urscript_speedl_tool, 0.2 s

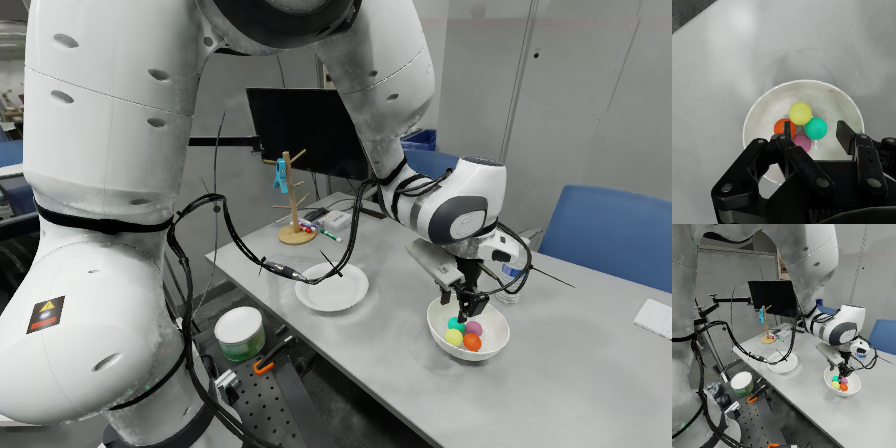R 235 506 479, -1 100 0, -32 0 95, 56. Camera 625, -3 49 87, 100 6 0

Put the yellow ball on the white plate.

speedl(in_tool([-0.003, -0.002, 0.000, 0.00, 0.00, 0.00]), a=5)
rq_move(92)
